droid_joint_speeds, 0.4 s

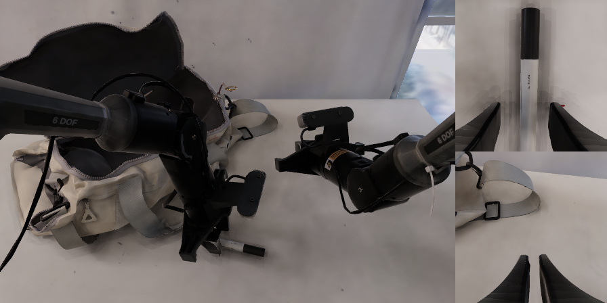R joints 16 117 -48 -2 -40 1, 473 -166 74, 87 25 -42, 28 -96 1, 8. L joints -42 121 -80 -16 46 76, 299 -6 23, -1 -21 -98, -96 26 -5, 39. Camera -6 -36 471, 76 3 -65, 3 -100 -1

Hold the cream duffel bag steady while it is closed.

[0.00, 0.00, 0.00, 0.00, 0.00, 0.00, 0.92, -0.01, 0.04, 0.03, -0.02, -0.07, 0.01, 0.62]
